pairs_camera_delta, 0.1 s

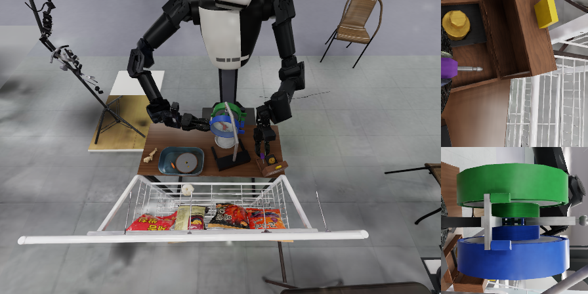R -45 -113 934, 99 17 -3, -16 87 -46, 11. L 232 46 953, 13 82 56, -99 14 2, 21. Camera 953, 0 -46 -89

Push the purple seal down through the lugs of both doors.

R: position x=+0 y=+0 z=+0 grip=-11 | L: position x=-3 y=-25 z=-27 rotation rx=-3.5 ry=+15.3 rz=+13.5 grip=-21
